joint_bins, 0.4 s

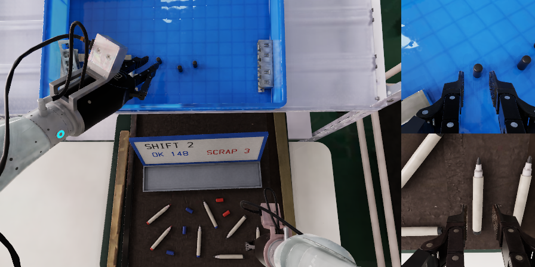R joints 93 -75 -107 74 -100 -64 153, 308 -124 72, -9 0 -100, 3 -100 -1, 24. L joints -98 54 67 -55 97 39 -71, 728 176 359, 73 -36 -58, -49 -87 -8, 24. Camera 452 25 871, 22 6 -97, 5 -100 -5

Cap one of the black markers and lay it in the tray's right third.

121 125 127 117 126 134 123 63 130 139 125 147 121 125 143 61
